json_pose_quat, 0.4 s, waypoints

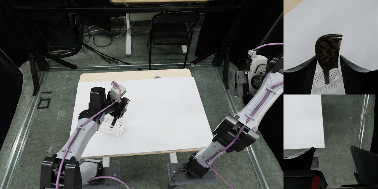R 248 -441 316, 52 0 -86, 1 -100 1, 87. L 303 103 154, 60 -59 -54, -69 -73 2, 53. Camera -151 28 923, 56 -4 -83, -6 -100 1
{"right": {"position": [0.248, -0.441, 0.316], "rotation": [0.003, 0.963, 0.006, 0.268], "gripper": 0.087}, "left": {"position": [0.303, 0.103, 0.154], "rotation": [0.187, 0.817, -0.319, 0.441], "gripper": 0.053}}

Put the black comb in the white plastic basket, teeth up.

{"right": {"position": [0.248, -0.441, 0.315]}, "left": {"position": [0.299, 0.105, 0.144], "rotation": [0.184, 0.812, -0.330, 0.444], "gripper": 0.012}}
